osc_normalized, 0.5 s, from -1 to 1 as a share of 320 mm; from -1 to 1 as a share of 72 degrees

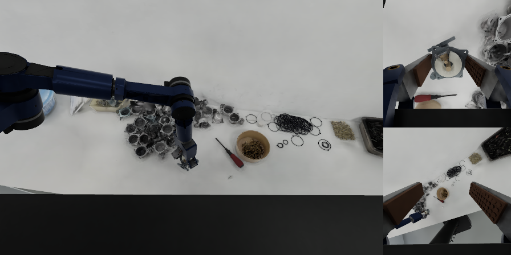R 254 -500 504, 57 7 -82, -50 -77 -41, 75. L 300 22 80, 0 0 -100, 84 55 0, 54. Base. Head 0 58. Camera 24 3 778, 52 0 -85, 0 -100 0

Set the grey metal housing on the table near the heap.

[0.000, 0.000, 0.000, 0.000, 0.000, 0.000, -0.98, 0.037, -0.022, -0.078, 0.000, 0.002, 0.001, 0.63, 0.000, 0.000, 0.000, 0.000, 0.000]
